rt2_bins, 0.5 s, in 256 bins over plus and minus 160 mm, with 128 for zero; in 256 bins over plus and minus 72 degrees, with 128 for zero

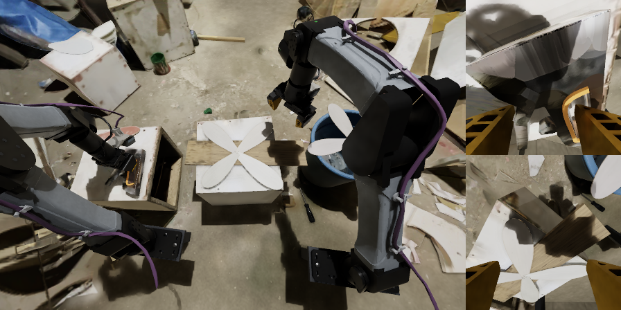R 418 -103 124, -7 3 -100, -65 -76 2, 85. L 224 457 24, -12 -8 -99, -12 -99 10, 59. Camera 59 0 600, 39 11 -92, 12 -99 -6

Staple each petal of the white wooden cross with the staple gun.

0 128 128 128 128 128 128 18 126 128 122 127 129 129 203
